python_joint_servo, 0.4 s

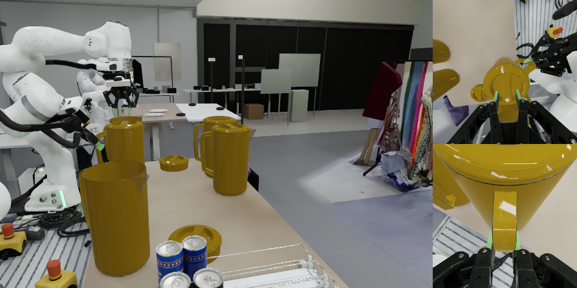R joints -23 -25 98 -121 -15 151 67, 189 224 193, 57 31 -76, 48 -88 0, 20. L joints -31 -43 3 -136 3 93 66, 289 272 306, 0 0 -100, -100 6 0, 43. Camera 352 -964 503, 24 93 -26, 97 -25 0
right.servo_j([-0.399, -0.444, 1.704, -2.110, -0.266, 2.628, 1.161])
right.gripper.move(0.020)
left.servo_j([-0.535, -0.754, 0.057, -2.379, 0.051, 1.617, 1.152])
left.gripper.move(0.043)

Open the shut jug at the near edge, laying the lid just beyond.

right.servo_j([-0.399, -0.444, 1.703, -2.110, -0.266, 2.628, 1.160])
right.gripper.move(0.000)
left.servo_j([-0.530, -0.780, 0.062, -2.488, 0.056, 1.704, 1.156])
left.gripper.move(0.044)
